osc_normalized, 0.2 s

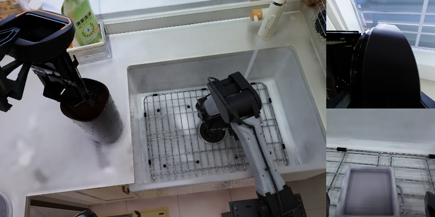R 342 -313 -163, 10 -90 -43, -99 -11 1, 98. L 286 232 507, 84 -44 -32, 29 -12 95, 51. Camera -1 7 858, 39 1 -92, -11 -99 -6

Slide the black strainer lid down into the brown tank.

[0.000, 0.000, 0.000, 0.000, 0.000, 0.000, -1.00, -0.032, -0.008, -0.008, 0.014, -0.026, 0.010, 0.79]
